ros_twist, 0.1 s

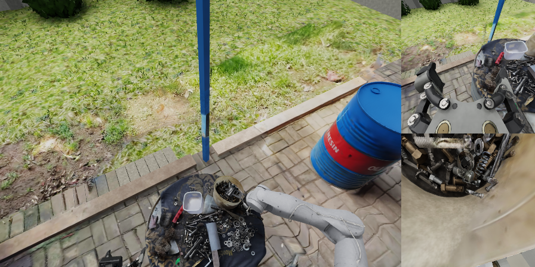R 481 -237 8, 25 -2 -97, 49 -86 14, 24. L 456 338 194, 92 -27 -28, -29 -96 0, 121. Camera 222 125 1115, 56 -23 -79, -38 -93 0

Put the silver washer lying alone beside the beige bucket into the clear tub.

right_twist: {linear: {x: 0.000, y: 0.000, z: 0.000}, angular: {x: 0.00, y: 0.00, z: 0.00}}
right_gripper: {position: 0.022}
left_twist: {linear: {x: 0.000, y: 0.000, z: 0.000}, angular: {x: 0.00, y: 0.00, z: 0.00}}
left_gripper: {position: 0.121}
